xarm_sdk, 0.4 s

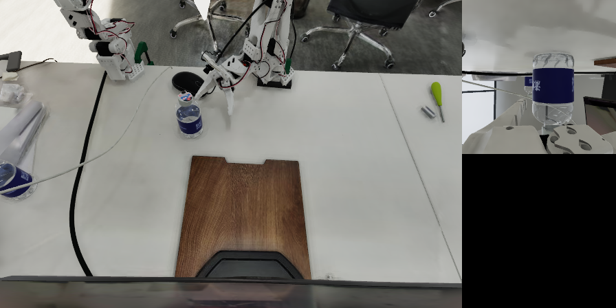R 161 -182 64, 61 -72 -33, 76 64 -1, 94. Camera 553 -57 481, -51 -7 -86, -13 99 0
arm.set_servo_cartesian([160.6, -182.1, 64.3, -178.3, 70.6, 131.7])
arm.set_gripper_position(668)

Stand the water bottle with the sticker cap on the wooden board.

arm.set_servo_cartesian([195.3, -219.0, 57.9, -178.2, 72.3, 131.8])
arm.set_gripper_position(619)
